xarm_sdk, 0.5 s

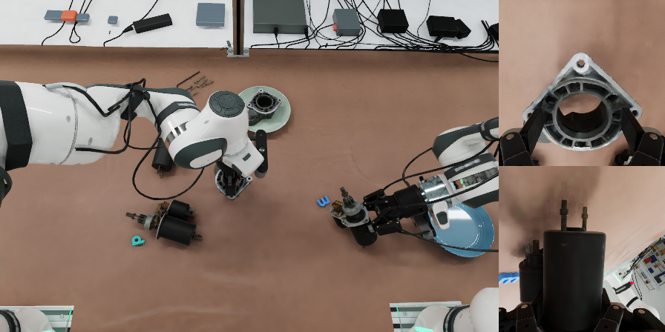R 279 -324 86, -21 87 -45, -88 3 47, 62. L 406 18 83, 1 -1 -100, -100 -1 -1, 80. Camera -2 -4 951, 46 -3 -89, -1 -100 3
right.set_servo_cartesian([279.3, -323.9, 85.6, 133.5, 49.7, -130.8])
right.set_gripper_position(600)
left.set_servo_cartesian([405.9, 18.4, 82.6, -179.4, -0.4, -89.7])
left.set_gripper_position(769)

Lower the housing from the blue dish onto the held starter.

right.set_servo_cartesian([278.0, -318.2, 179.6, 132.9, 51.9, -131.6])
right.set_gripper_position(215)
left.set_servo_cartesian([402.5, 21.4, 161.0, -180.4, 0.3, -89.8])
left.set_gripper_position(639)
